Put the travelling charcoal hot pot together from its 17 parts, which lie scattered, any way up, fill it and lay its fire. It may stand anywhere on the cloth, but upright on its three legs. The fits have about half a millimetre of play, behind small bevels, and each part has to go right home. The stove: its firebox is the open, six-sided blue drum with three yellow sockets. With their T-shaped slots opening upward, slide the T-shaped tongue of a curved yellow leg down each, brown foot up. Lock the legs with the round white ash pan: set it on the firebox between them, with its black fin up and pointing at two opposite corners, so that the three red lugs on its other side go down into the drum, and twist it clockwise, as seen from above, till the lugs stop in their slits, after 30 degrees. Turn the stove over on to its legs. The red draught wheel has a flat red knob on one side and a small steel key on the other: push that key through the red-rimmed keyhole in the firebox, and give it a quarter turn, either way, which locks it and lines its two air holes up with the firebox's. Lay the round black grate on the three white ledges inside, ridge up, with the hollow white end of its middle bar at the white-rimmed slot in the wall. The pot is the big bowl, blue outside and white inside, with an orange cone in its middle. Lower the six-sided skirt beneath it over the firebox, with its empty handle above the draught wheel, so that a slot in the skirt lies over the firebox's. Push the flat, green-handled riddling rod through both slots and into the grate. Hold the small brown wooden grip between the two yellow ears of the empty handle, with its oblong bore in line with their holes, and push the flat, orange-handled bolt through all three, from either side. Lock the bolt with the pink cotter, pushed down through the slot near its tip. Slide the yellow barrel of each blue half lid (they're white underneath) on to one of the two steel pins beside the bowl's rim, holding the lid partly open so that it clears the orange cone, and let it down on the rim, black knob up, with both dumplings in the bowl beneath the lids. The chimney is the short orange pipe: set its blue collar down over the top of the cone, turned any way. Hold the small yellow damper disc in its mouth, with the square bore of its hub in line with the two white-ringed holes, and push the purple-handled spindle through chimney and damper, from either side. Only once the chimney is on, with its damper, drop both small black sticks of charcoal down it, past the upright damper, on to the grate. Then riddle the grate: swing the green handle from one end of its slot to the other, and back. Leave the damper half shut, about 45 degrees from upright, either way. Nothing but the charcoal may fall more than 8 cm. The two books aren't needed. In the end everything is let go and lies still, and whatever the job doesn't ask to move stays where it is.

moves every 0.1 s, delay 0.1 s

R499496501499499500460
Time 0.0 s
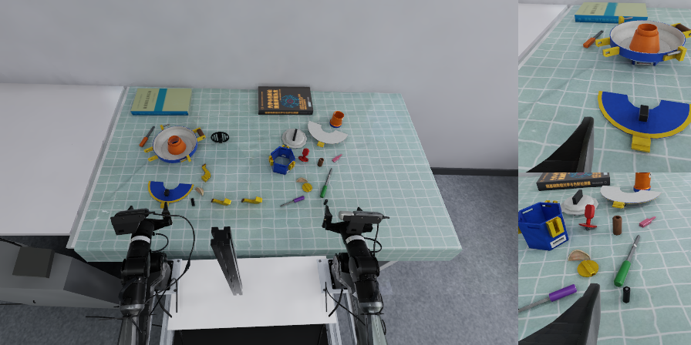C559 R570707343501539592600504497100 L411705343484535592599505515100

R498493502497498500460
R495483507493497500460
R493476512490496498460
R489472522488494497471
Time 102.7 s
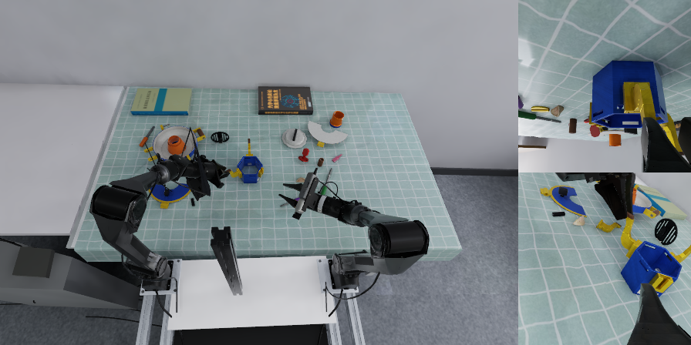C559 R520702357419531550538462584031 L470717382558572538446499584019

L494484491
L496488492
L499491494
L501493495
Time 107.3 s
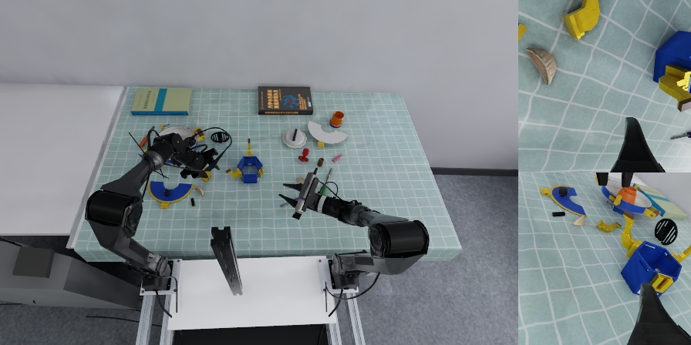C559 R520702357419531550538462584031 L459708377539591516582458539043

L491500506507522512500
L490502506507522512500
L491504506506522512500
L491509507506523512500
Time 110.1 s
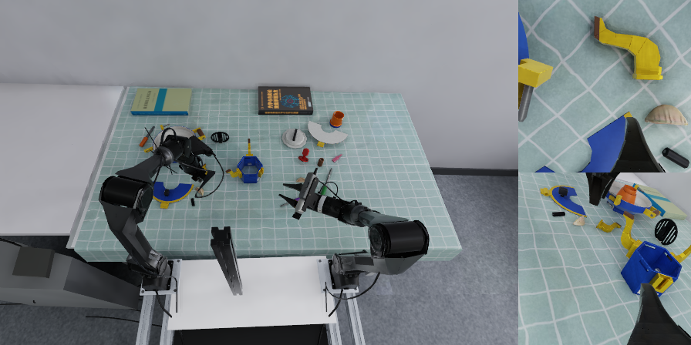C559 R520702357419531550538462584031 L443724382504599512574504433043

L502503502
L501502501
hold
hold
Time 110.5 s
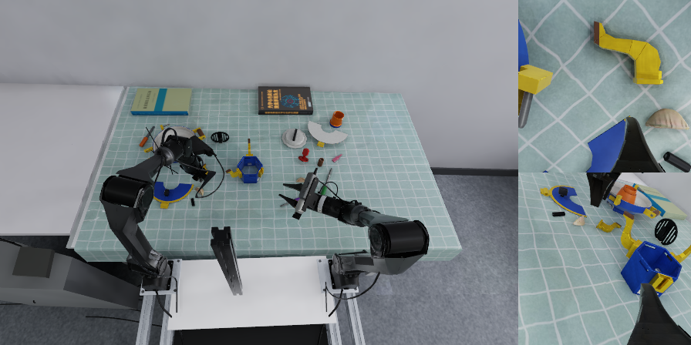C559 R520702357419531550538462584031 L443725382505599512574505433043

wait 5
L502502502
L503503503
L505508506
L507511509
L508514512
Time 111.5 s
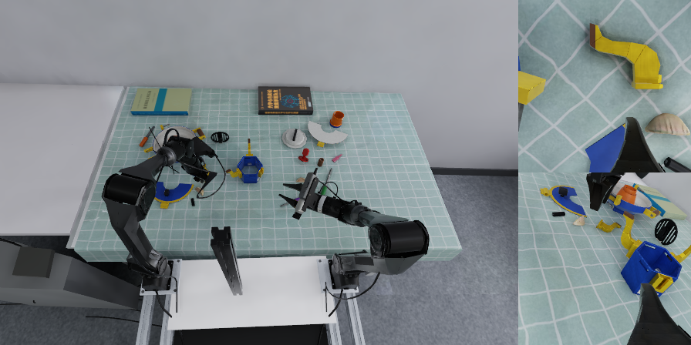C559 R520702357419531550538462584031 L444727383504599511573504432043

L508515513
L505509509
L504509507
L503509507
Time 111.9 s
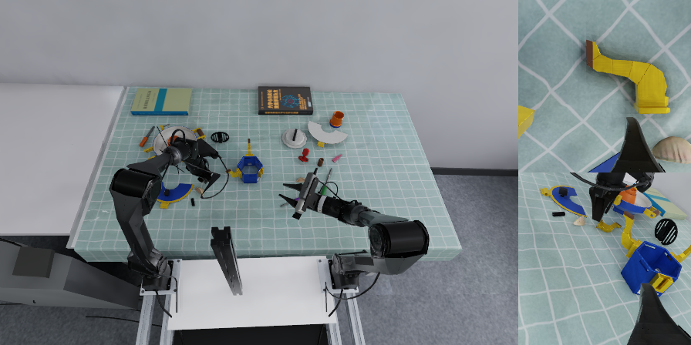C559 R520702357419531550538462584031 L446732385504599511573504431043

L502509506
L501508505
L501507504
L501507503
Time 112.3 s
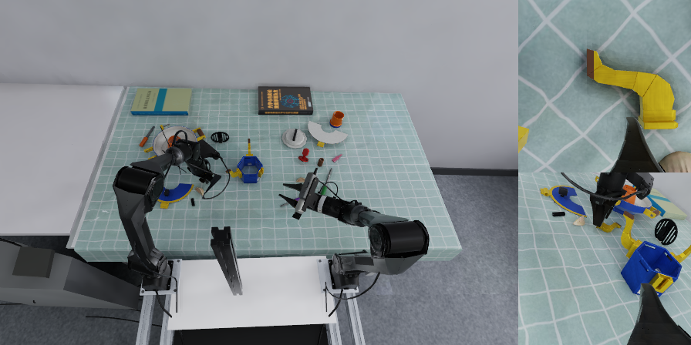C559 R520702357419531550538462584031 L447736387504599511573505431043

L500505502
L500506501
L500507500
L500507499
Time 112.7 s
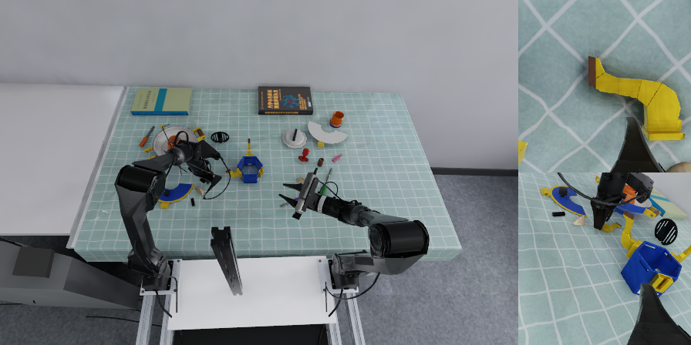C559 R520702357419531550538462584031 L447738388505599512573505432043

L500505499
L499503499
hold
hold
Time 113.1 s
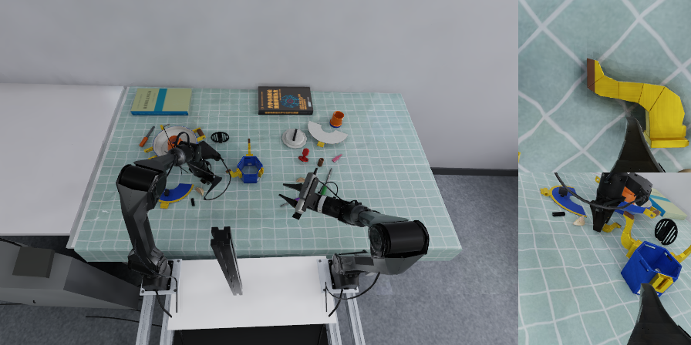C559 R520702357419531550538462584031 L448739388505599512573505432043

hold
hold
hold
hold
hold
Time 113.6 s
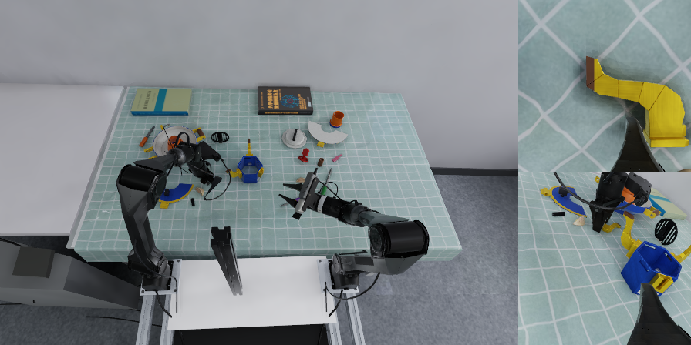C559 R520702357419531550538462584031 L447739387505599512573505432043

hold
L500500500500500499460
L500500500500500499460
L500499500500500500472
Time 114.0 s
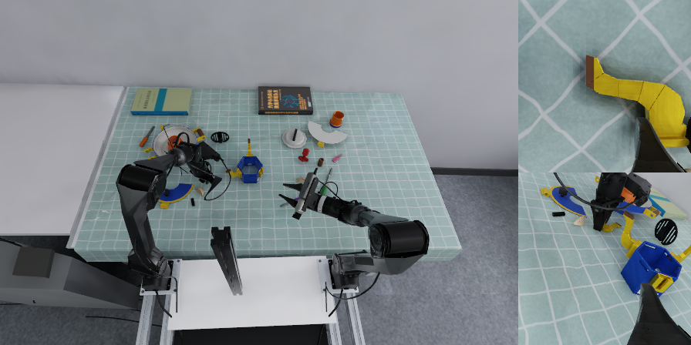C559 R520702357419531550538462584031 L447739387505599512573505432027

L500499500500500500476
L500499500500500500476
L499499500500500500476
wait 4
L499496500
L500493500
L499485500
L499477500
L500470500
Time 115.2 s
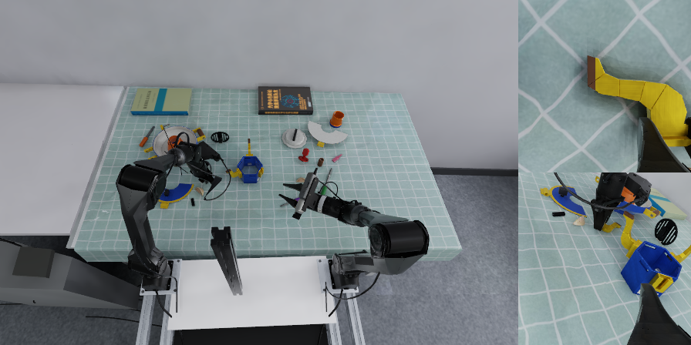C559 R520702357419531550538462584031 L447739387504599511573505432025

L500466501
L500471501
L500477502
L500485502
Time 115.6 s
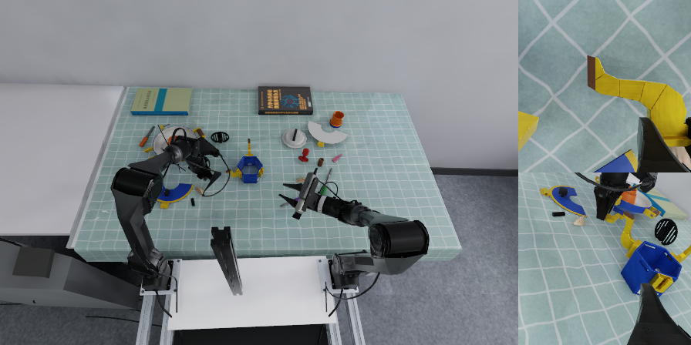C559 R520702357419531550538462584031 L447731387504599511573504432025

L500489502
L500491502
L500491502
L500491502
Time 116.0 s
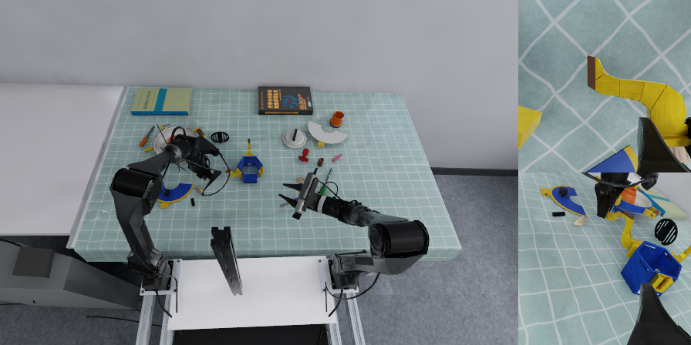C559 R520702357419531550538462584031 L447730386504599510573504432025

L500491503
L500491502
L501491502
L501492503
L500492503
L500492503
L500492503
L501492502
R498498503498500501496 L499490504503501500490
R496497507496500502500 L497491505504503501490
R491494517492500505500 L493489507508506503490
R488492525489501508500 L491487509512509505490
R483492532485500510500 L489485511515512507490
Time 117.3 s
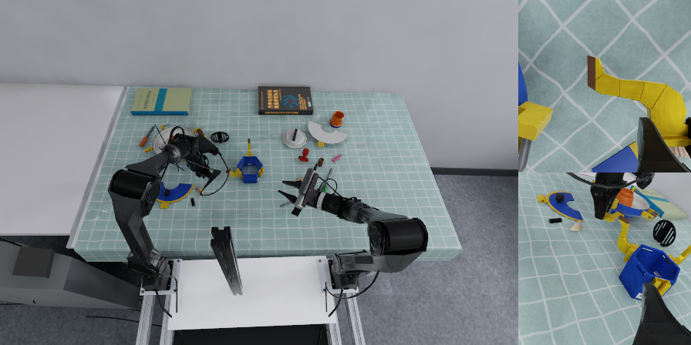C559 R519701360419530550540467586028 L446728387503599514571508430025

R480492535483500512500 L488483513517513508490
R485495524488500509500 L492487510513510506490
R483496523487499509500 L495486510513511506490
R479496527486499510500 L495484510514513506490
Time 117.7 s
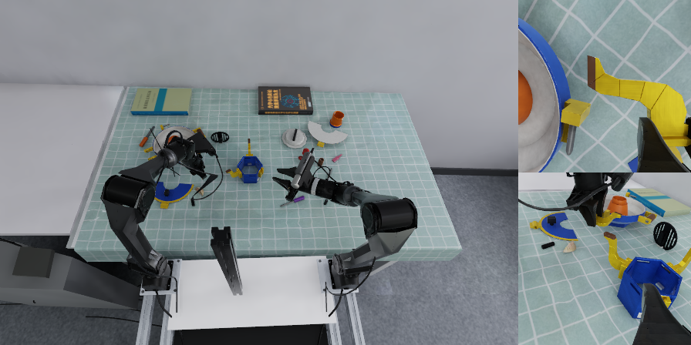C559 R515699370416529546544486589028 L442724391498596529561524425025

R475495533482499512500 L497481510516515507490
R473497534481499512500 L498479510517517508490
R472499532481498512500 L500478509517517508490
R471501531481498511500 L502478508517518508490
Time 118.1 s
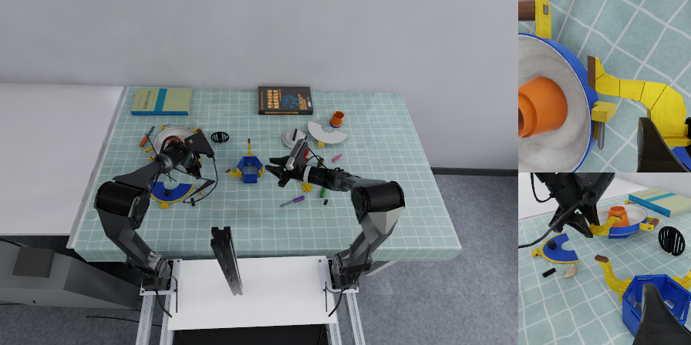C559 R508698382413526542545508589028 L439719393496590543547540421025

R471504528480498511500 L505478506517518507490
R470505527480497511500 L508478505516519507490
R472506523481497510500 L511478506516519507490
R474507520483497509500 L513479508516520507490
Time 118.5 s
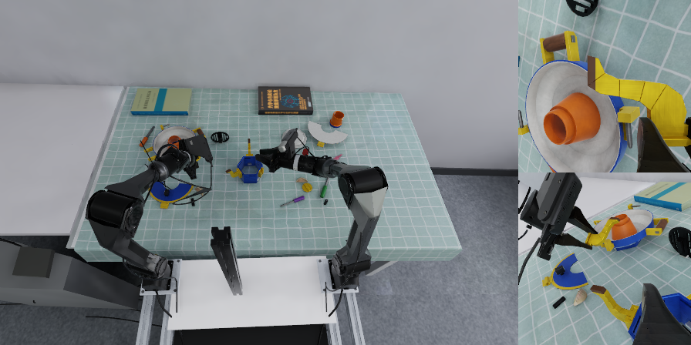C559 R499700392409523536542533585028 L439714395499582558528556422025

R479506513488497506500 L517481513515520506490
R484504509491498504500 L520483517515520506490
R490502504496498502500 L523485519514520506490
R494500501 L525488519514521506490
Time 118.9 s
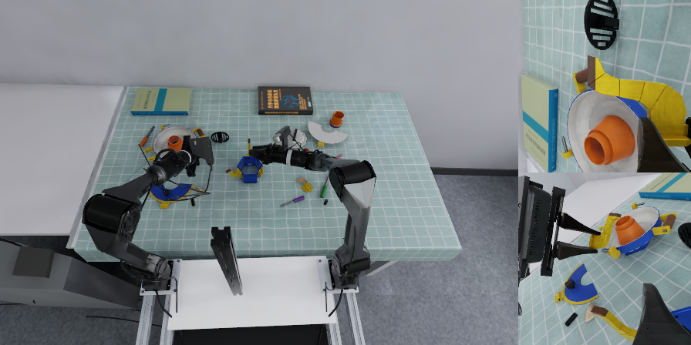C559 R494702397408522531538548579028 L443709399506572569507569428025

R496500499 L528493517512521505490
R496499498 L530494516511521505490
R496499499 L531495513510522504490
R496499499 L532495512510522504490
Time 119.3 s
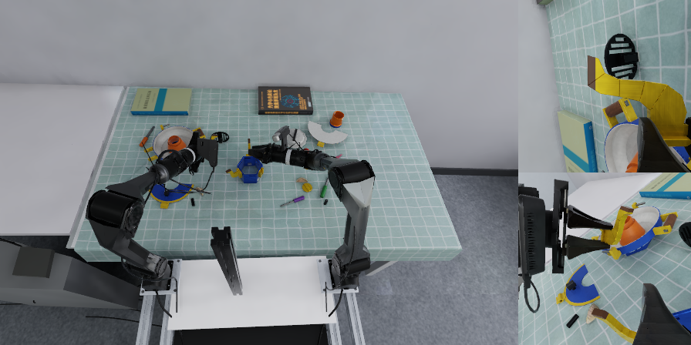C559 R493702398407522531538549579028 L451707404518564575487577438025

R496500499 L534495509510523503490
R496500499 L534496506509523503490
R496499499 L533497502508521502490
R496499499 L530498500506519501490
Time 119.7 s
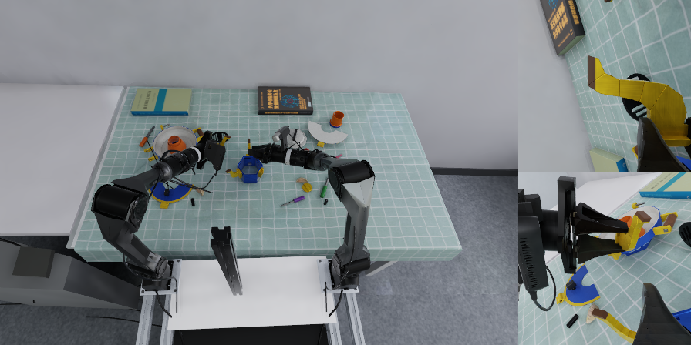C559 R493702398407522531538549579028 L461707405534558574468581451025

R496499498 L525499499505516501490
R496500498 L520499499504513500490
R496500498 L517499498503511500490
R496500499 L514499499502509499490
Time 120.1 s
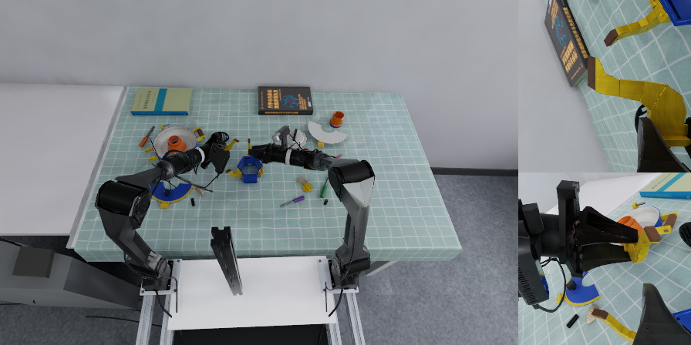C559 R493702398407522531538549579028 L468707404546555570459583461025

R496500499 L513499499502508500490
R496500498 L512499499502507499490
R496499499 L511500499502507499490
R496499499 L511500499502507499490
